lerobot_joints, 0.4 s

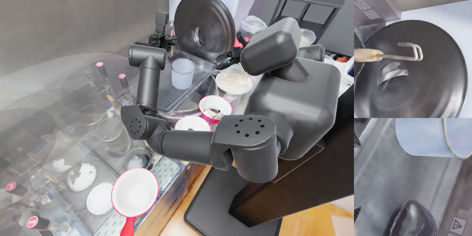R joints 24 -25 -49 -139 -6 53 64, 382 -425 381, 76 32 -56, 47 -87 13, 70. L joints -68 11 -49 -90 48 44 -18, 562 -210 570, 33 -92 -23, -94 -32 -8, 14. Camera 35 453 951, 38 -51 -77, -80 -60 0
{"right_j1.pos": 24.1, "right_j2.pos": -25.5, "right_j3.pos": -48.5, "right_j4.pos": -139.2, "right_j5.pos": -5.7, "right_j6.pos": 53.0, "right_j7.pos": 64.2, "right_grip.pos": 64, "left_j1.pos": -68.5, "left_j2.pos": 11.4, "left_j3.pos": -48.6, "left_j4.pos": -89.9, "left_j5.pos": 48.4, "left_j6.pos": 44.3, "left_j7.pos": -18.4, "left_grip.pos": 13}

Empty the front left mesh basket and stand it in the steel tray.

{"right_j1.pos": 24.1, "right_j2.pos": -25.5, "right_j3.pos": -48.5, "right_j4.pos": -139.2, "right_j5.pos": -5.7, "right_j6.pos": 53.0, "right_j7.pos": 64.2, "right_grip.pos": 65, "left_j1.pos": -67.8, "left_j2.pos": 9.3, "left_j3.pos": -52.1, "left_j4.pos": -86.9, "left_j5.pos": 51.0, "left_j6.pos": 43.8, "left_j7.pos": -9.0, "left_grip.pos": 0}
